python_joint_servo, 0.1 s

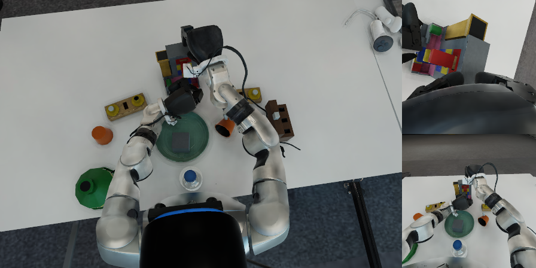R joints -64 -21 48 34 -27 23 -5, 475 -24 186, 43 43 -80, 75 33 58, 12, tips -21 72 120, -22 99 121, -53 48 55. L joints -54 6 -73 75 87 17 64, 429 -5 62, 87 -15 -48, -16 -99 1, 9, tips 22 73 119, 26 99 116, 58 47 55. Camera 61 -17 725, 29 -3 -96, -10 -100 0
right.servo_j([-1.111, -0.372, 0.830, 0.586, -0.478, 0.410, -0.084])
right.gripper.move(0.012)
right.move_thumb(-0.021, 0.072, 0.120)
right.move_index(-0.022, 0.099, 0.121)
right.move_middle(-0.053, 0.048, 0.055)
left.servo_j([-0.935, 0.112, -1.273, 1.306, 1.514, 0.302, 1.112])
left.gripper.move(0.009)
left.move_thumb(0.022, 0.073, 0.119)
left.move_index(0.026, 0.099, 0.116)
left.move_middle(0.058, 0.047, 0.055)

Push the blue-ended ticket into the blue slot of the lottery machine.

right.servo_j([-1.155, -0.303, 0.855, 0.718, -0.512, 0.379, -0.159])
right.gripper.move(0.009)
right.move_index(-0.022, 0.100, 0.121)
left.gripper.move(0.005)
left.move_index(0.026, 0.100, 0.116)
